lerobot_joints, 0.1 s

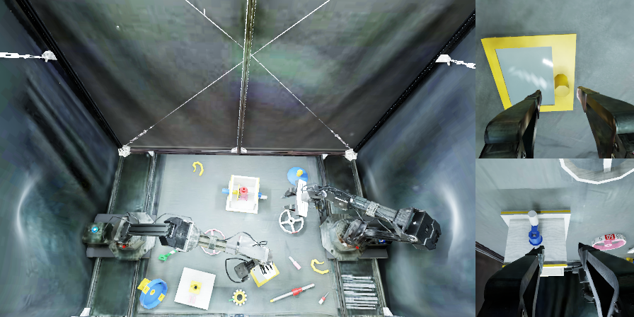R joints -37 -25 53 30 34 128, 126 -190 131, 7 56 -83, -99 10 -2, 35. L joints -10 48 -38 -1 76 138, -106 -91 32, 0 -3 -100, 86 51 -2, 39. Camera -230 48 1236, 46 -3 -89, 0 -100 3
{"right_j1.pos": -37.2, "right_j2.pos": -25.0, "right_j3.pos": 53.2, "right_j4.pos": 30.1, "right_j5.pos": 34.5, "right_j6.pos": 128.4, "right_grip.pos": 57, "left_j1.pos": -10.1, "left_j2.pos": 48.2, "left_j3.pos": -37.7, "left_j4.pos": -0.7, "left_j5.pos": 76.5, "left_j6.pos": 138.0, "left_grip.pos": 63}

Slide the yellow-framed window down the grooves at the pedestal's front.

{"right_j1.pos": -37.2, "right_j2.pos": -25.0, "right_j3.pos": 53.2, "right_j4.pos": 30.1, "right_j5.pos": 34.5, "right_j6.pos": 128.4, "right_grip.pos": 58, "left_j1.pos": -10.2, "left_j2.pos": 49.4, "left_j3.pos": -37.4, "left_j4.pos": -0.5, "left_j5.pos": 76.6, "left_j6.pos": 137.8, "left_grip.pos": 61}
